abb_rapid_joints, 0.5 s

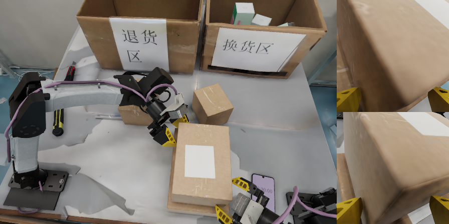R joints 118 73 35 0 57 13, -20 -147 163, 54 77 -34, 84 -44 33, 69. L joints -57 122 95 -28 63 28, 142 -12 157, -61 -70 -37, -79 48 38, 68. Camera -115 -19 739, 51 7 -86, 9 -100 -3
T_ROB_R: MoveAbsJ [118.0,73.4,34.9,0.4,56.8,13.0], vmax, fine, tool0;
T_ROB_R: g_MoveTo 69.5;
T_ROB_L: MoveAbsJ [-57.4,122.2,94.7,-27.8,62.9,28.2], vmax, fine, tool0;
T_ROB_L: g_MoveTo 68.4;

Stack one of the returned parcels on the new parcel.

T_ROB_R: MoveAbsJ [118.1,74.1,35.4,-5.9,58.4,16.0], vmax, fine, tool0;
T_ROB_R: g_MoveTo 67.9;
T_ROB_L: MoveAbsJ [-56.6,122.9,95.4,-30.8,60.4,30.0], vmax, fine, tool0;
T_ROB_L: g_MoveTo 67.9;
